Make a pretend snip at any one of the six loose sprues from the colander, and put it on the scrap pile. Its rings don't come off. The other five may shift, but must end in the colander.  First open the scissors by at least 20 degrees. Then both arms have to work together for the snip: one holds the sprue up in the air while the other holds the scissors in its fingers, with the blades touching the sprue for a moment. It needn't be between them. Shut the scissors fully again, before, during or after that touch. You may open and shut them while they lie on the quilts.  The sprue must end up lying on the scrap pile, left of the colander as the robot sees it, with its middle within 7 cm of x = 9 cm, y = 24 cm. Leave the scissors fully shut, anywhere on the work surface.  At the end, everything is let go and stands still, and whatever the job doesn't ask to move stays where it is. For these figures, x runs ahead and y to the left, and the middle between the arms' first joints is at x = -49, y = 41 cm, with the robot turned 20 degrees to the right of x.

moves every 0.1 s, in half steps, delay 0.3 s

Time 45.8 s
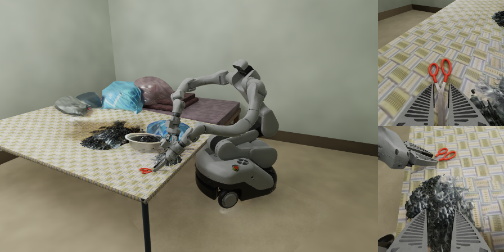C520 R462702654478589461413500549063e503612763 L443712605429570495493501600034e585637610

R500508506 L497494501
R500510506 L496496500
R500510506
R498506506
R498506506
R498506506
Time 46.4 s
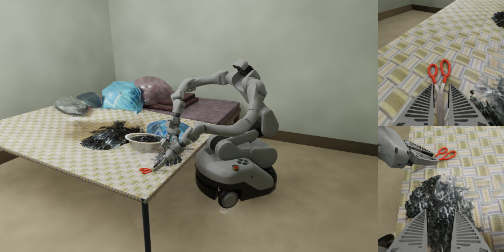C520 R462703654478589461413500549063e503612763 L442712605429570495493500600034e585637610

R498506506
R498506506
R498506506
R497504503
R497502503
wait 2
R499490502 L500488500
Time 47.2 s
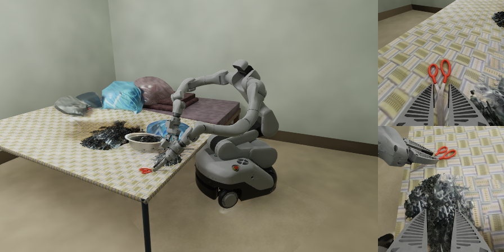C520 R462703655478590461413500549063e503612763 L442712605429570495493501600034e585637610

R499476502 L500478500
R505450517 L512456502
R504426529 L525440503
R507424556 L545440506
R511426574 L559444509
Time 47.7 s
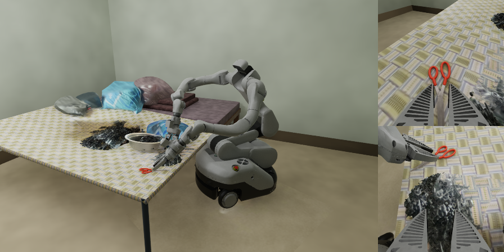C520 R463700656478590462413500549063e503610766 L442706605428570494493501600034e586637609

R508444565 L552464511
R503460544e504490540 L539482510
R501476520e503498516 L523494506
R504494508 L512502502e510494491
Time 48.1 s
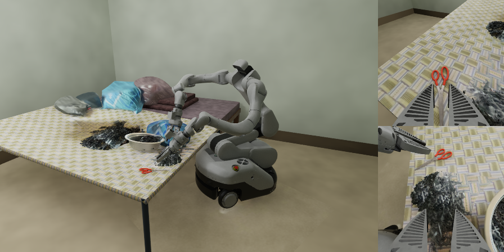C520 R466688669478590462413499549063e502606776 L450693606428569494493501600034e592638607

R504498500 L506504502e505492491
R503498499 L501500496
hold
hold
